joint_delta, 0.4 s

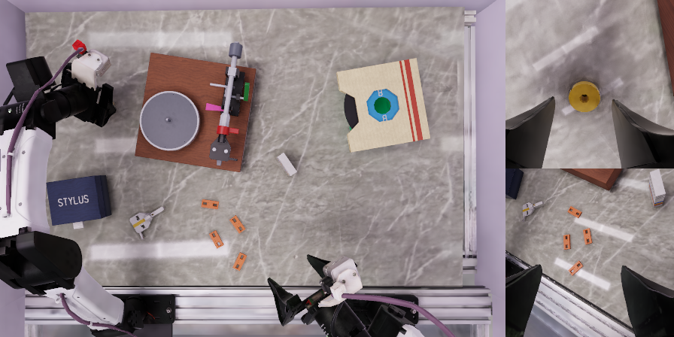R joints 61 52 51 -33 20 39, 166 -69 231, 68 53 -51, 38 -85 -37, 86. L joints 11 135 114 -47 19 38, 521 376 43, 43 -24 -87, -50 -87 0, 62. Camera 359 1 856, 0 1 -100, 0 -100 -1

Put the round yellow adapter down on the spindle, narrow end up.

L501511476533501497499
